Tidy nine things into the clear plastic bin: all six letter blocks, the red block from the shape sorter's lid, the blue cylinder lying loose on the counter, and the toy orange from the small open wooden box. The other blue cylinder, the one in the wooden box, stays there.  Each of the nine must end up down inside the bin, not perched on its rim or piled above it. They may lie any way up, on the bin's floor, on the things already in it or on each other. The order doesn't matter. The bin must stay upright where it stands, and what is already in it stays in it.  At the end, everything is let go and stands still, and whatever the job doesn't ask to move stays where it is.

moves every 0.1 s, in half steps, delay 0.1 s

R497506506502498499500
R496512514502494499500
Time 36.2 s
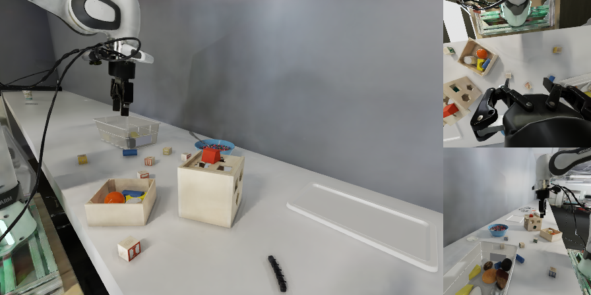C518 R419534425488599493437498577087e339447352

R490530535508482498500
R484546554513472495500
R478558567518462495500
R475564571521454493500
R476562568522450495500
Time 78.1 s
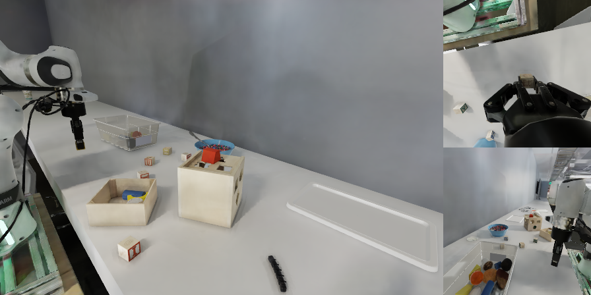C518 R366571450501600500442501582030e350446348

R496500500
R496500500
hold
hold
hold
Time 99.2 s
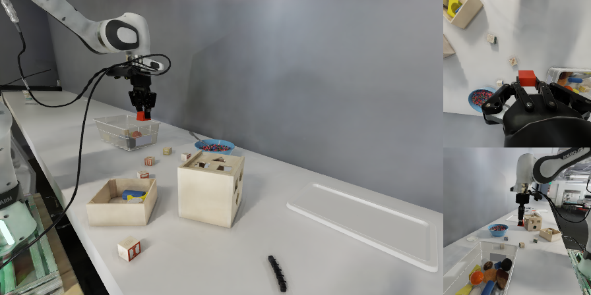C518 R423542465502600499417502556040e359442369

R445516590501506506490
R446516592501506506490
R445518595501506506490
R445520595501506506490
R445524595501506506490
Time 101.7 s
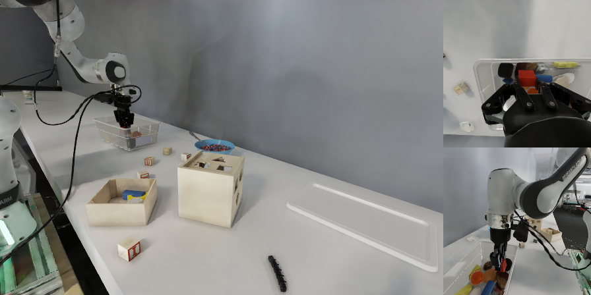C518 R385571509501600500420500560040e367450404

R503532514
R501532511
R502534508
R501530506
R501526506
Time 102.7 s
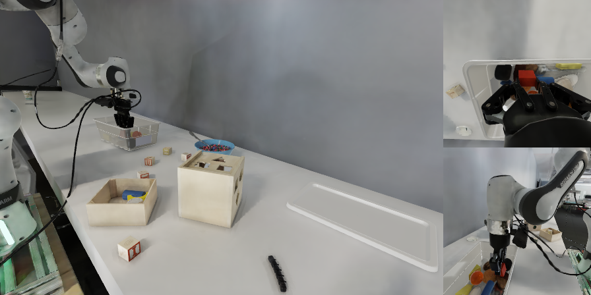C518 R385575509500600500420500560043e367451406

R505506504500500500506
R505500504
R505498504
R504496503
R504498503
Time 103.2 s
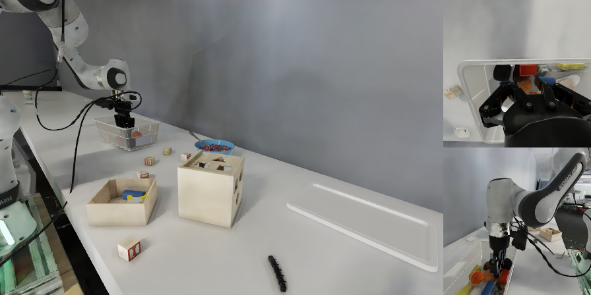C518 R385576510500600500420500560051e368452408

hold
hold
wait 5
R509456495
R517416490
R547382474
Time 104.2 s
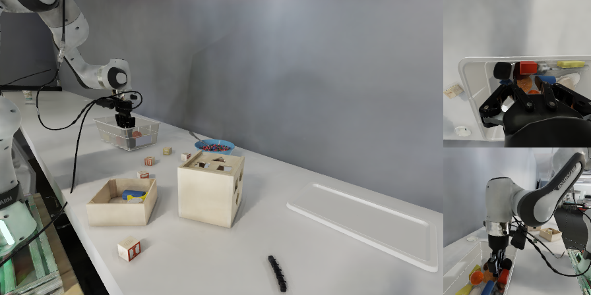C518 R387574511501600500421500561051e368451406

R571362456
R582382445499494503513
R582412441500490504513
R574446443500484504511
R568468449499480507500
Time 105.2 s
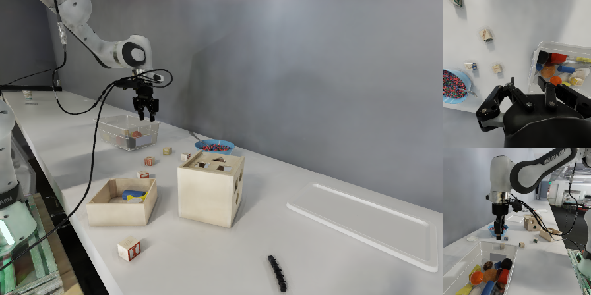C518 R418553497503600499412503547064e370447395

R562530454502472508500
R556544460504476507500
R551554469506478506500
R547564474505480504500
R541564479505482504500
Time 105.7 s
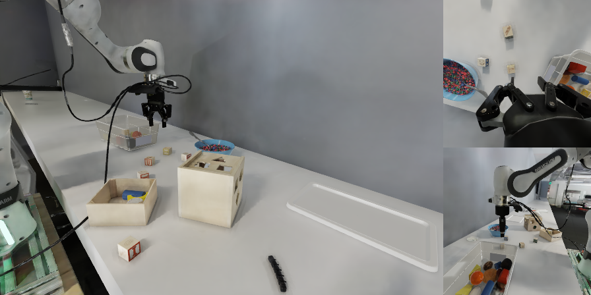C518 R433560489502600497405502532064e374448396

R527548487505488504500
R520542491506490503500
R517534493506492503500
R514530492506494503500
R511526491506494503500
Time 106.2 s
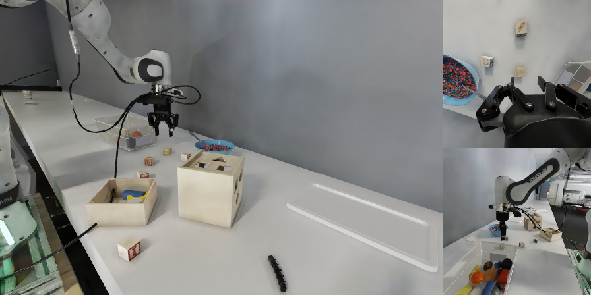C518 R439569486501600497404502526064e377450399

R510522492506496503500
R506520494506496503500
R504518495506496503500
R504518495506496503500
R506518494506496503500
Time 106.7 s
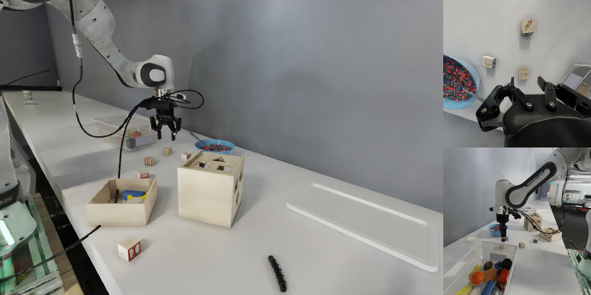C518 R442572485501600497403502524064e379451401

R504516495506498503500
R501510497506498503500
R496506497506498503500
R495502498506498503500
R495502498505500502500
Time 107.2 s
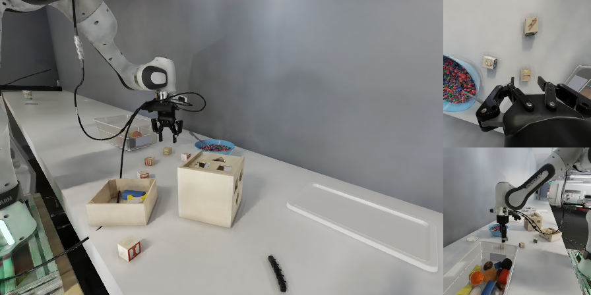C518 R443574484501600497403501523064e380452401

R495502498
R495500498
R495498498
R495496498
R495494498
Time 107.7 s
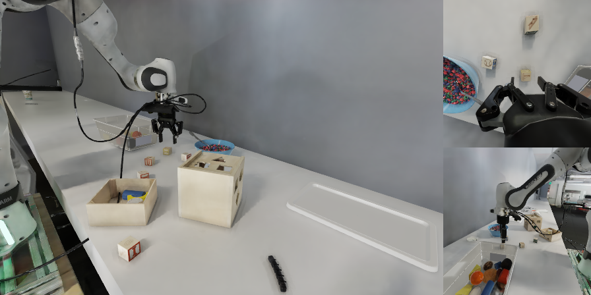C518 R443575484500600500403500524064e380452401

R495494498
R495494498
R496496497
hold
hold
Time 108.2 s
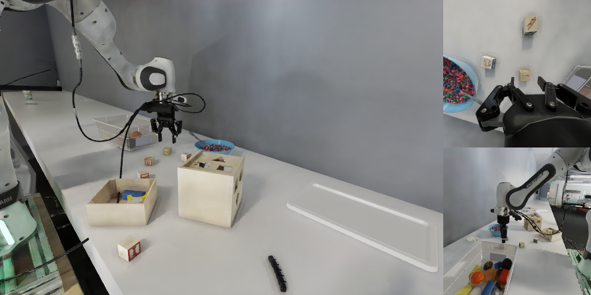C518 R442574484500600500403500523064e379451401

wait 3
R501520506500502500500
R501540511500506500500
R503556514
R506568515
R506568515
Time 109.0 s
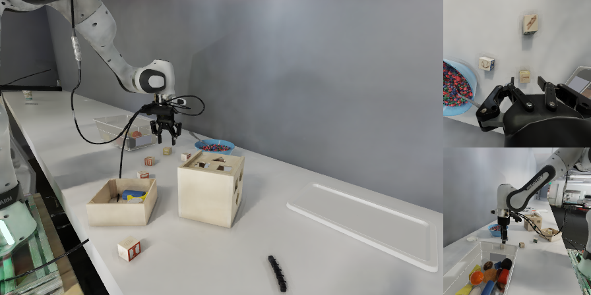C518 R442578484500600501403500524064e380452402

R508564514
R507546512498504501460
R504532511498504501460
R504520511500502500460
R504516511500502500460
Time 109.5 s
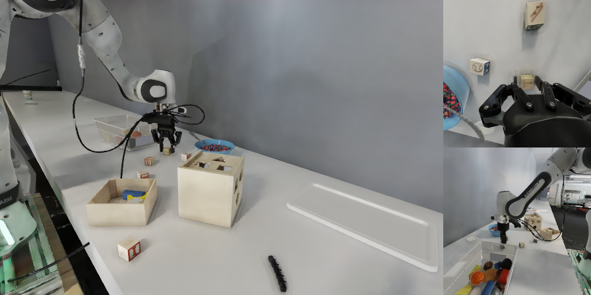C518 R442586484500600500403500524046e382454406

R503512510500502500460
R501510506500502500469
R499490503500502500470
R495470498498502501470
R496428500498502501470
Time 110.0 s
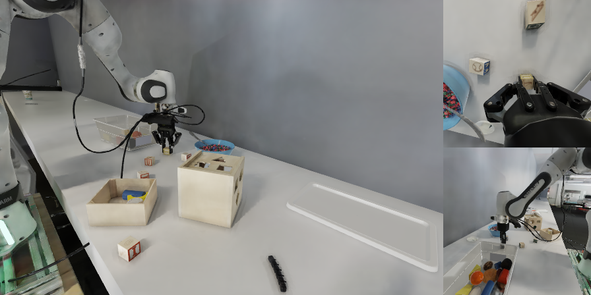C518 R442585485500600500403500524030e382454405

R496390500
R497404499
R497432499
R498470497
R499496498
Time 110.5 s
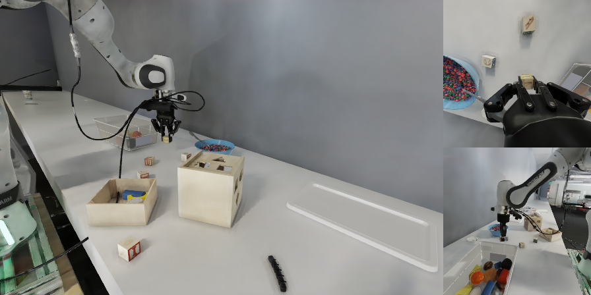C518 R442571485500600502403500524030e378450399

R499506498
R499506498
R503504501
R504504503
R507502505
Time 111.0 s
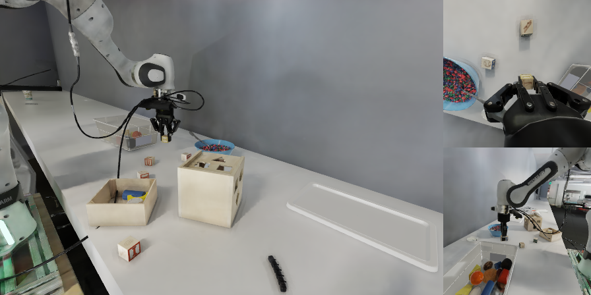C518 R441571484499600500403499525030e378450399

R507500505
R506500506
R504500503
hold
hold
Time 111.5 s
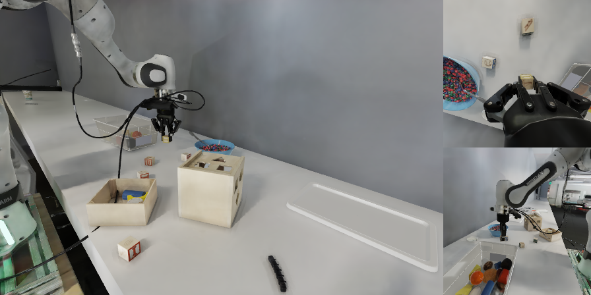C518 R442572485500600499403500525030e378451400

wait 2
R486484508502502499490
R474468515
R445436533500506500490
R420406545500508500490
R399388556502512499490
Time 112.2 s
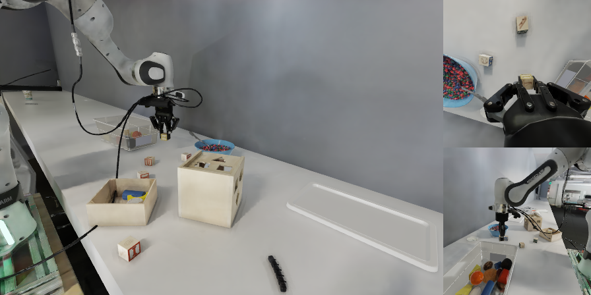C518 R437567490499600499404500528030e376450399

R389384559502514499490
R396408551502516499490
R410436543502516499490
R420464537500516500490
R425482537500516500490
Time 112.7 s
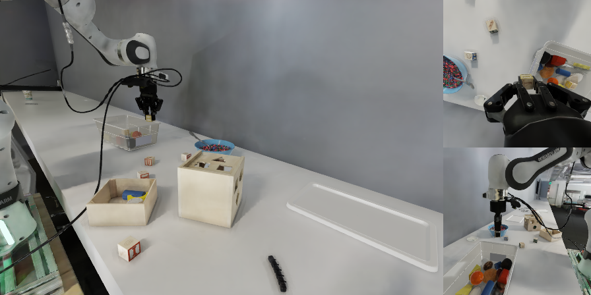C518 R417550502500600500407500537030e370448397

R426494539500516500490
R424502544500516500490
R423508547500516500490
R423514552500516500490
R424518553500514500490
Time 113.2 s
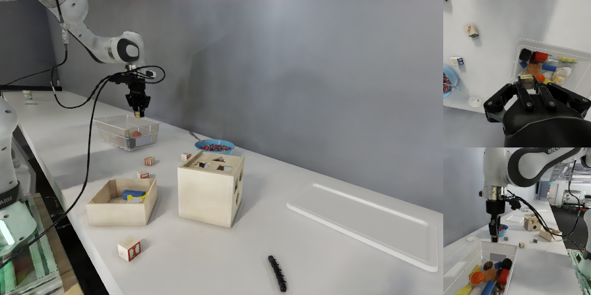C518 R401550509500600500411500546030e368448400

R425522555500514500490
R426524557500514500490
R427526559500514500490
R428528560500514500490
R427530561501512502490
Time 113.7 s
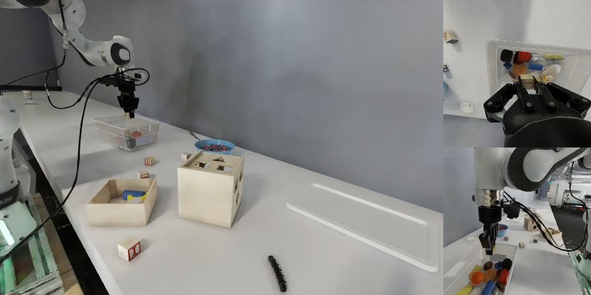C518 R386553518500600499416501554030e367451406

R451522548501508502490
R453526547503508501490
R452530550502508499490
R462524542502506499490
R455532546
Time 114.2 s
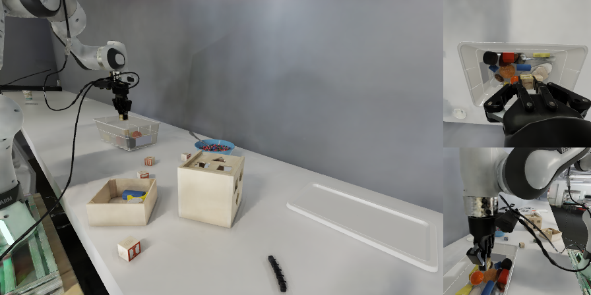C518 R375558526500600499419501559030e366455413

R451540548503504501490
R452554550
R454562549
R468552541
R477548533
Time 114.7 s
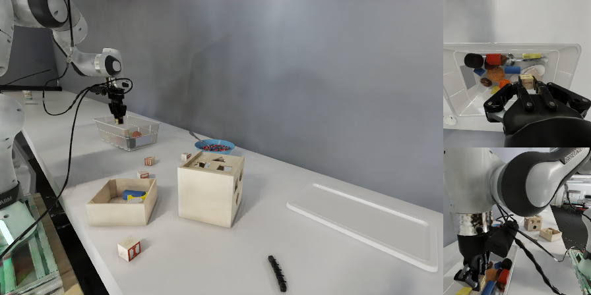C518 R368565531500600498420501560030e365459419

R485542527
R488538523
R490536519
R491528517
R492524511
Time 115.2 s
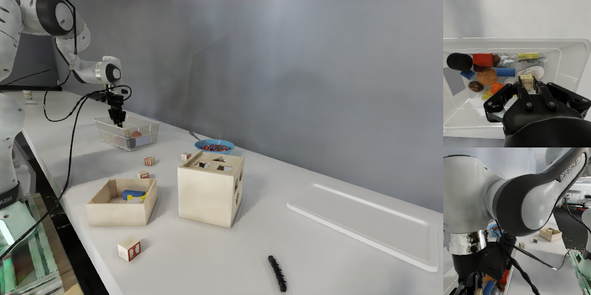C518 R365573534500600498421501561030e365462424

R492520507
R493518504
R494520501
R494522497
R495518496
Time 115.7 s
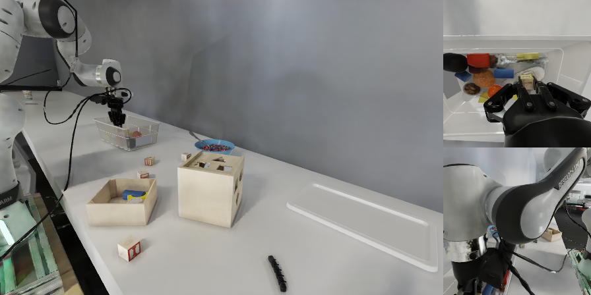C518 R364576535500600498421501561030e365464425

R495514496
R496508497
R497504499
R498504497504500500514
R500500496502500499511
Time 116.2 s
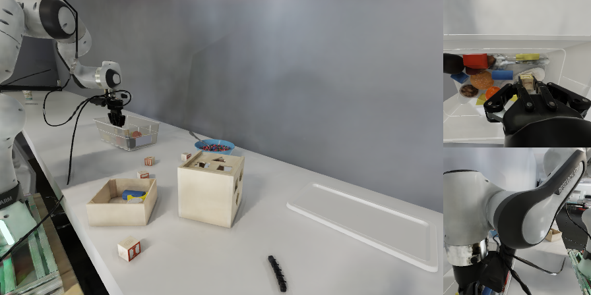C518 R364578535500600499420500561030e365464426

R502498495502500499511
R502494495500500500506
R503492496
R503492496
R503494496
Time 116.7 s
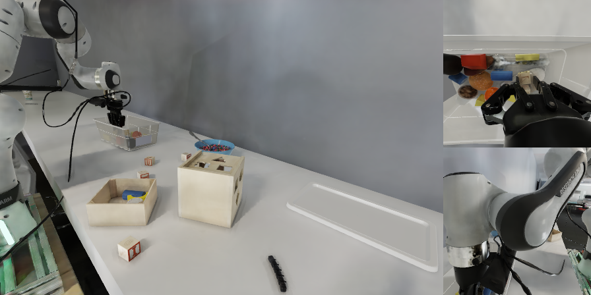C518 R363578535500600500420500561042e364464425

R503498496
hold
hold
hold
hold
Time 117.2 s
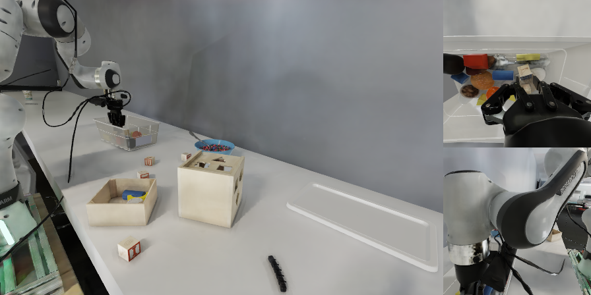C518 R364578534500600500421500561042e364463424

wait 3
R500474496
R505446493
R523408471
R541378450
R553390434501498502522
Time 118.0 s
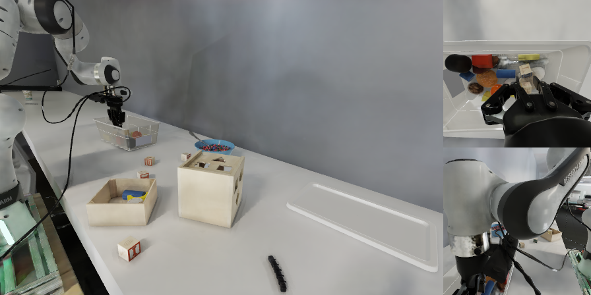C518 R366569532501600499421501561042e364460420

R559416421501496502522
R558448415501492502520
R557470413499490503510
R555482414499488503500
R556484416500486504500
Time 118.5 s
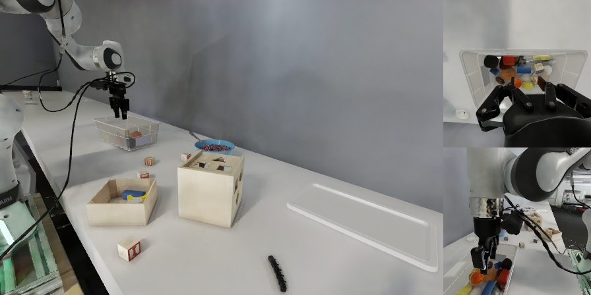C518 R378556519501600499419502559064e365451407

R556486419502484503500
R557484421504482503500
R557486422504482503500
R556488423505482502500
R557490425505482502500
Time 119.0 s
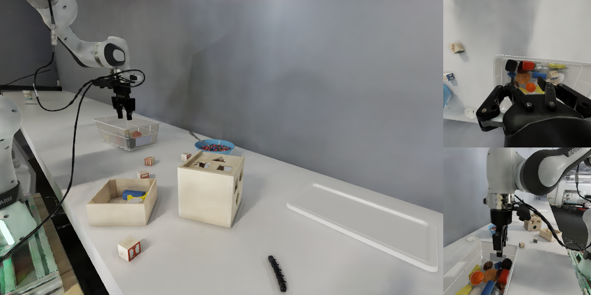C518 R390554503501600497414502551064e364447396

R558492427505480502500
R559494429505480502500
R560494430507480501500
R560498430507480501500
R560500430507480501500
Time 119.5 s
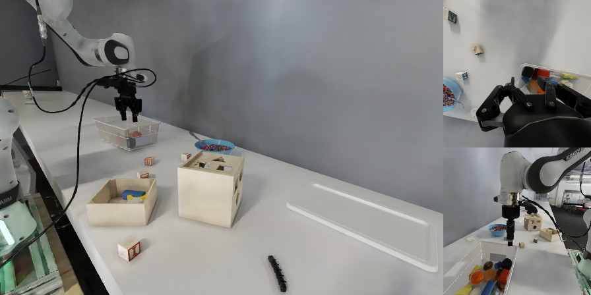C518 R400553490500600497409502542064e364444386

R560504430507480501500
R561508432507480501500
R560516435507480501500
R560520435506480499500
R559528437506480499500
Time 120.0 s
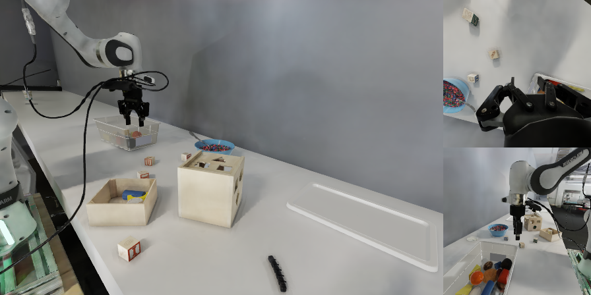C518 R411555476499600497405500532064e363443378

R560534439505482497500
R559538442505484497500
R558540445504484495500
R558542447504486495500
R556540453503486494500
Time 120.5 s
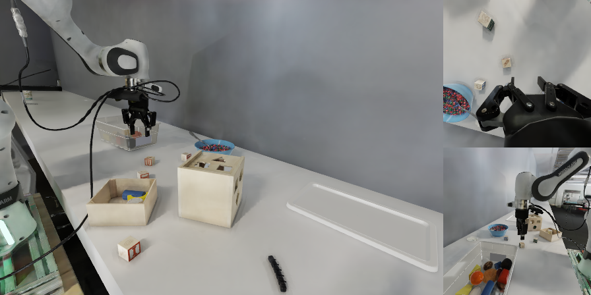C518 R421564463497600498403498523064e364443375

R546530468503490494500
R541528475503490494500
R538526481503492494500
R539526483503492494500
R538524486502492495500
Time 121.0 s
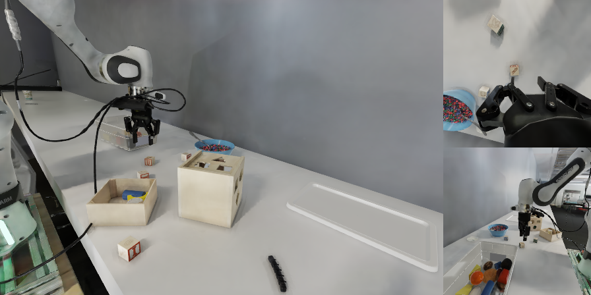C518 R426569456497600500402497520064e365443374

R537522489502494495500
R536520494501494493500
R534520495501494493500
R532520496501494493500
R532520496500494496500
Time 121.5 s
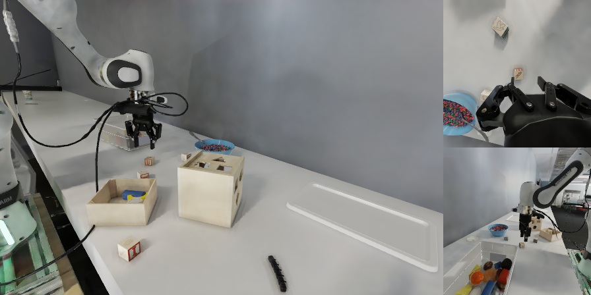C518 R428571453497600500402497519064e366443375

R532518496500494496500
R531514499502496495500
R529512502502496495500
R525508504502496495500
R524506507502496495500
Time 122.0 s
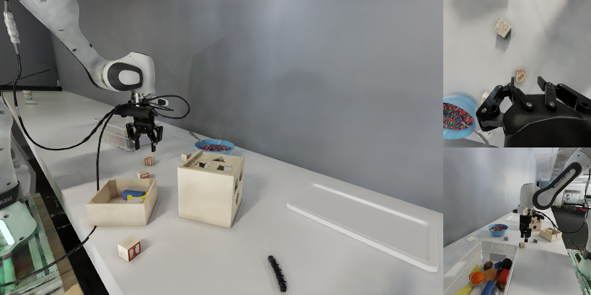C518 R429573452497600500402497518064e366443376

R523506508502496495500
R523506508502496495500
R519506505
R515504503
R509502504
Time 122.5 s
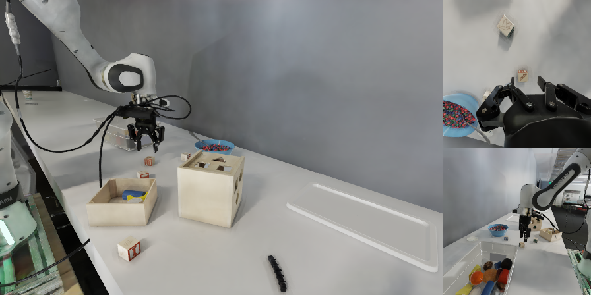C518 R431574452499600501401499517064e367443376

R506498506
R503496505
R502496503
hold
hold
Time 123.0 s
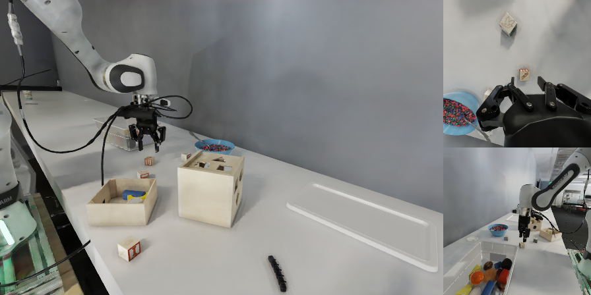C518 R432574453500600501401500516064e367443377

hold
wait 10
R502518503
R504540507500502500500
R505556509
R510566513
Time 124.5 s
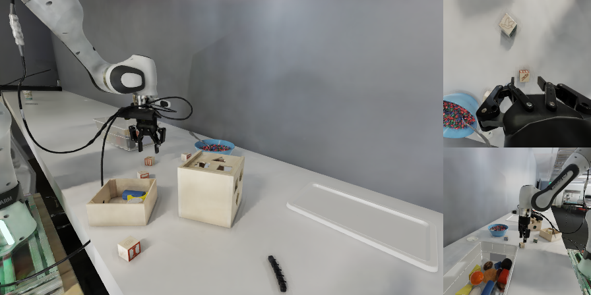C518 R432577452499600499401499516064e369444380

R507564512
R504556511
R502540512504502500460
R501526513504502500460
R498514513504502500460
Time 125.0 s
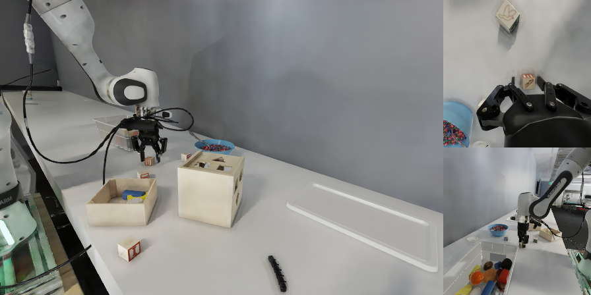C518 R433586452500600497401500516056e372445386

R497508511506502499460
R495504512506502499460
R493500508506502499470
R490480503506502499470
R487460501506502499470
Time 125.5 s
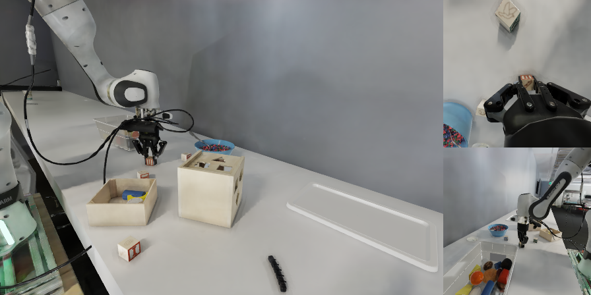C518 R433587452500600497401500516030e372445386

R488420502506502499490
R488382502
R489396501
R488426500
R488464495
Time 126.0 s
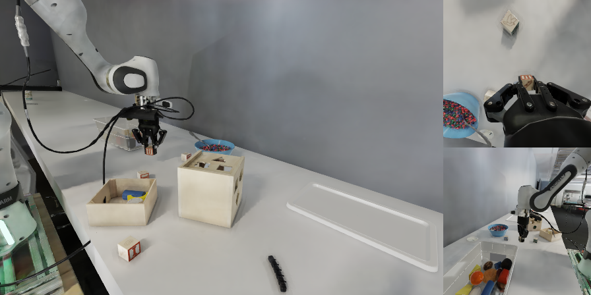C518 R433573454500600499401500516030e368444379

R487490493
R488500495
R488502495
R489500497
R492498498
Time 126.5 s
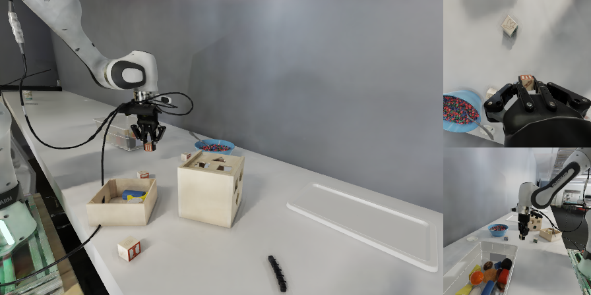C518 R432572453500600499401500517030e367443376

R496496500
R497494502
R499496503
hold
hold
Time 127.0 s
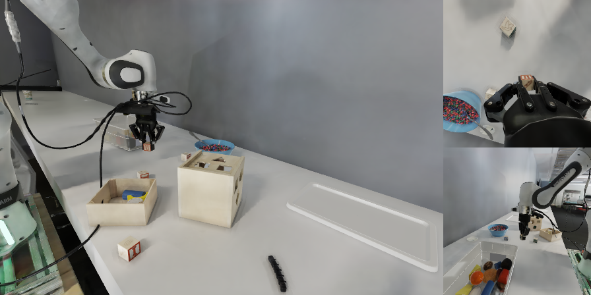C518 R431571453500600500402500517030e366443375

hold
hold
hold
R494492515498502501490
R484482529498504501490
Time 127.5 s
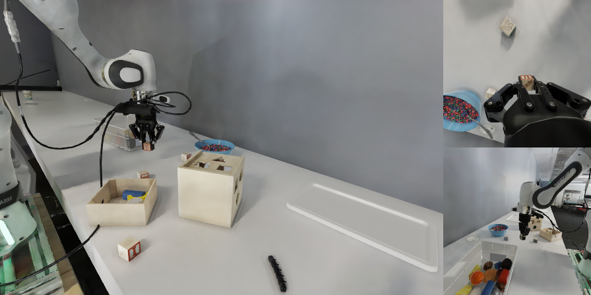C518 R431571453500600500402500517030e366443375

R473466550498508501490
R464452563499510503490
R458444569499514503490
R456442573497516504490
R453442572497518504490
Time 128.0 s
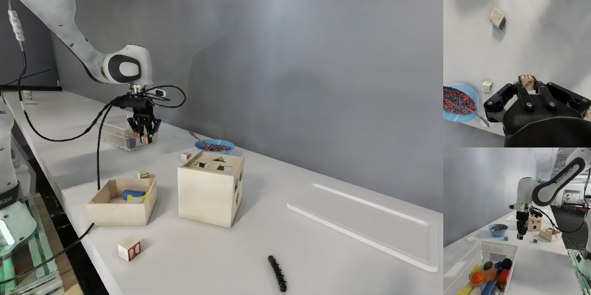C518 R425564463502600501403502524030e365443376

R454444574498520505490
R452448575497522506490
R452450575497522506490
R451456580498524508490
R451462585498524508490
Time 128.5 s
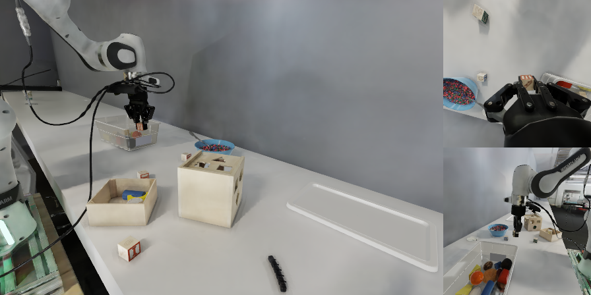C518 R417554476503600502407503536030e363443377

R450472587496526509490
R449480590496526509490
R447492594495524507490
R446502596495524507490
R446518596493522508490
